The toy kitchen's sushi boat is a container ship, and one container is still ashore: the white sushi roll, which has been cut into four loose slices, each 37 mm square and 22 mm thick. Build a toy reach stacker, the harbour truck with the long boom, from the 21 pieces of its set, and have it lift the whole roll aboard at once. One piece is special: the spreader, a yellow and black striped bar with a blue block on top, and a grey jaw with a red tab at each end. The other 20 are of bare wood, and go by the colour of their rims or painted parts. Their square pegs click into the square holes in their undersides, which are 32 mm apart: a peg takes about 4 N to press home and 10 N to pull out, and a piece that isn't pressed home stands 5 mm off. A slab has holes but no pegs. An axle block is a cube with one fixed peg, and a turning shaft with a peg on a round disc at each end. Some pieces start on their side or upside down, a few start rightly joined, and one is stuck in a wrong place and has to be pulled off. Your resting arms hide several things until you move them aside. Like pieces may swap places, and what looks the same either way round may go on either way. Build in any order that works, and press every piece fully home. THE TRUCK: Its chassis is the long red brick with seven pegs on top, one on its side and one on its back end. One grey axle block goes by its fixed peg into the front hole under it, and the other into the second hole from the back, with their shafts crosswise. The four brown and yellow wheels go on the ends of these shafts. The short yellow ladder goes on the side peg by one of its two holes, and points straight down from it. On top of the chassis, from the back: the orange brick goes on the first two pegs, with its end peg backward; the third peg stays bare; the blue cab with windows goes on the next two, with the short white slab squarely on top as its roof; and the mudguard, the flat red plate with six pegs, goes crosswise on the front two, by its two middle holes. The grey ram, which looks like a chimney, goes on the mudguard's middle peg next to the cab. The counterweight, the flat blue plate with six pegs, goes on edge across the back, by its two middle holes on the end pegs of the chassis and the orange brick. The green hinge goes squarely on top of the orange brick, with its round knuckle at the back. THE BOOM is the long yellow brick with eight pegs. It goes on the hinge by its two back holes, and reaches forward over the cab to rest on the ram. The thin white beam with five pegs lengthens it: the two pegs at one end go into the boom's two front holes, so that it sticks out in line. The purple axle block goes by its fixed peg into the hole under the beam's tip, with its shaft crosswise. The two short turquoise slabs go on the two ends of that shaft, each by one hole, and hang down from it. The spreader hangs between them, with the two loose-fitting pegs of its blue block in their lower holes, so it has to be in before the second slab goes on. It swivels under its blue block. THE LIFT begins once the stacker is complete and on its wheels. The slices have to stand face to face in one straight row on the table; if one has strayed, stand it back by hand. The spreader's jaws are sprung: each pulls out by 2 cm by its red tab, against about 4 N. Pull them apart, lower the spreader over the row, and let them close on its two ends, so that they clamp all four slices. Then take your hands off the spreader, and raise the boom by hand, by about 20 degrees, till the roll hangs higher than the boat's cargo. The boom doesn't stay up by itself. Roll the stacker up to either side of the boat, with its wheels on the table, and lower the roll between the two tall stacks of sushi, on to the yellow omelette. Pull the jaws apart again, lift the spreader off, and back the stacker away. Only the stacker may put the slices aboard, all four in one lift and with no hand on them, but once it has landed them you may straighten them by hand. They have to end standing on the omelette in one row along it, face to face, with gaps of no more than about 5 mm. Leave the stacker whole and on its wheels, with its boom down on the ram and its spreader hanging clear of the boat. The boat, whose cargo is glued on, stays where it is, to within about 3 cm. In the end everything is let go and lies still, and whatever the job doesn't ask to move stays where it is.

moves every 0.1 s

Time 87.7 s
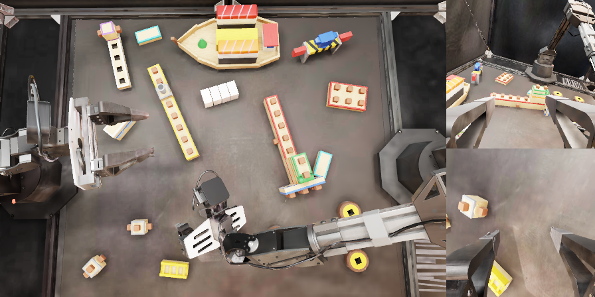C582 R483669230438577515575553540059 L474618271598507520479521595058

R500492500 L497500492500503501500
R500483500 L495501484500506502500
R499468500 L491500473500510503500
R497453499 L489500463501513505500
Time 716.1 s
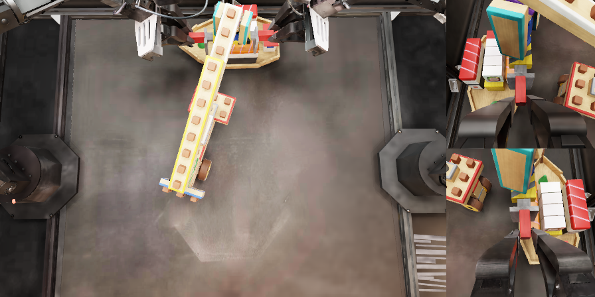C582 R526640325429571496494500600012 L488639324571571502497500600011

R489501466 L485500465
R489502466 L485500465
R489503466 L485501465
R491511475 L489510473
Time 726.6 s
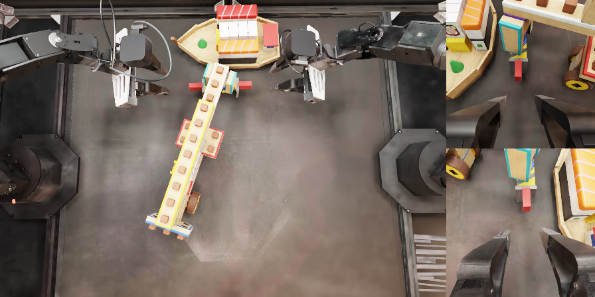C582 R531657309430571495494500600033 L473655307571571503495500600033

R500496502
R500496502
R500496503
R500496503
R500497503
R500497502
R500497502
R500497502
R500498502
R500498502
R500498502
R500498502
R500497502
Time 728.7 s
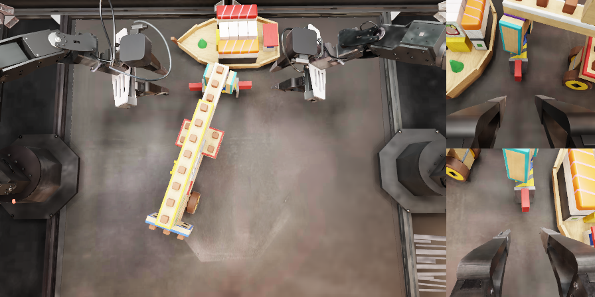C582 R531656309430571496495500600033 L472655307571571503495500600033

hold
hold
hold
hold
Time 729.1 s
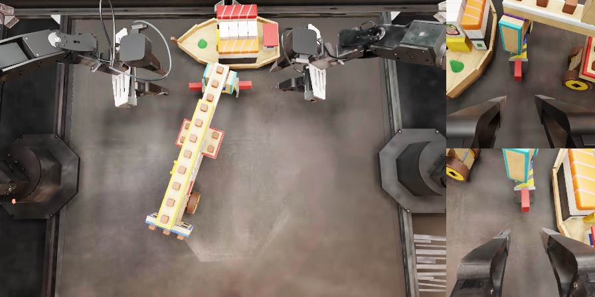C582 R531656309430571496495500600033 L472655307571571503495500600033

done
